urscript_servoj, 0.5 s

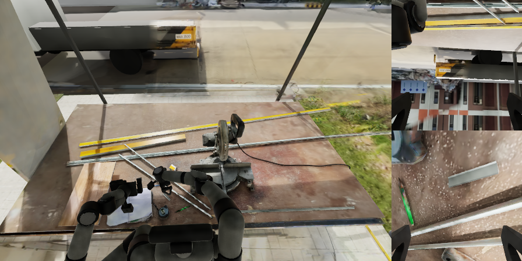R joints -55 -19 -80 -56 -20 49 -91, 378 130 87, -29 -20 -94, 89 29 -34, 81. L joints 51 70 126 -142 6 -66 -69, 283 260 418, 80 1 -60, -3 100 -3, 89. Camera -119 -39 1187, 68 -3 -73, -6 -100 -1
servoj([-0.9559, -0.3247, -1.3949, -0.9852, -0.3501, 0.8531, -1.5818]) # right
rq_move(24) # right
servoj([0.8831, 1.2179, 2.2036, -2.4755, 0.0960, -1.1556, -1.1993]) # left
rq_move(3) # left

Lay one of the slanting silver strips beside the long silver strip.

servoj([-0.9254, -0.2994, -1.2309, -0.8899, -0.1249, 0.9513, -1.4612]) # right
rq_move(22) # right
